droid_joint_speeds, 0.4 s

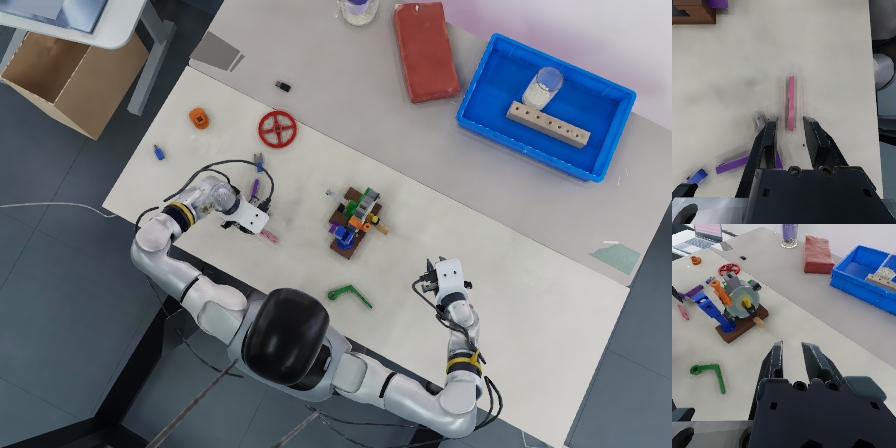R joints -5 -115 34 -23 88 -10 20, 272 -198 151, 64 51 -58, 63 -78 0, 20. L joints -41 84 -64 3 -25 -13 -60, 201 194 34, -8 -49 -87, -99 16 0, 27. Camera 49 -72 1468, 16 7 -98, 40 -91 0

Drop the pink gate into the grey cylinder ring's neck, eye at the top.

[0.00, 0.00, 0.00, 0.00, 0.00, 0.00, 0.00, 0.75, 0.03, -0.11, -0.03, 0.06, 0.07, 0.00, 0.08, 0.66]
